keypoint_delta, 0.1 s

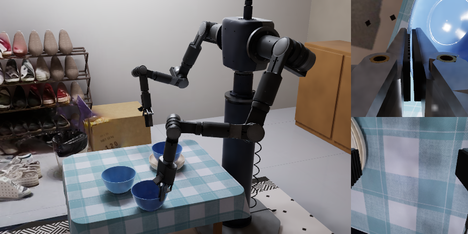R -153 801 2033, 12 93 -35, -32 37 87, 73. L -60 859 1365, -16 97 20, -63 -25 73, 2. Camera 944, 0 34 94, 100 0 0

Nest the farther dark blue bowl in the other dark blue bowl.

R500500500501498496498502504 L500500500503501497497499503
